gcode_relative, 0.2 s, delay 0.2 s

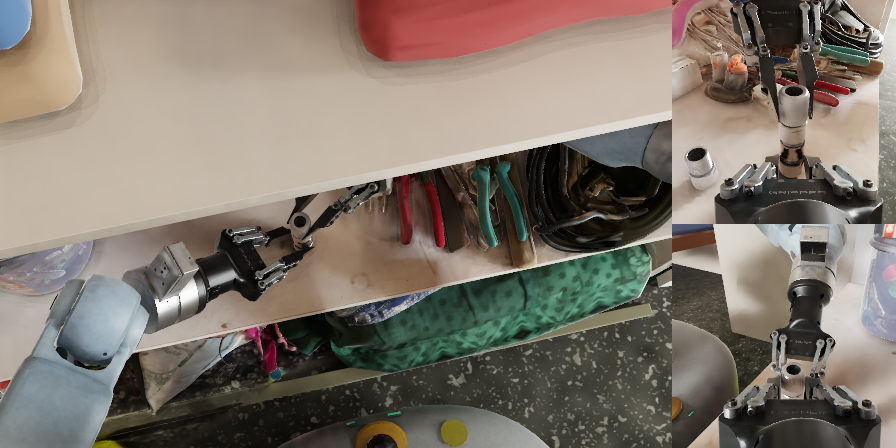R 407 40 85, -44 75 -49, 86 51 0, 26. L 406 40 17, 28 -79 -55, -94 -34 0, 27. Camera 136 55 1003, 28 -6 -96, -22 -98 0

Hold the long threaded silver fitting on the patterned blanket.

T1 G91 G1 X-0.1 Y0.0 Z-0.6 A-0.3 B0.1 C-8.8 S0.0
T2 G91 G1 X0.0 Y0.0 Z0.0 A0.0 B0.0 C0.0 S0.0
